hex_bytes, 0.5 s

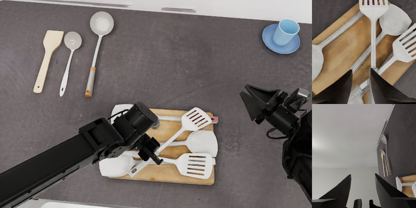R 253 630 336, -71 0 70, -1 100 -1, 37. L -9 733 231, 37 89 27, 68 -6 -73, 28. Camera 854, 2 90 43, 100 -2 0

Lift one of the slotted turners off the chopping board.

8008008008008008009337E38DC7ED7D87F185CAD5
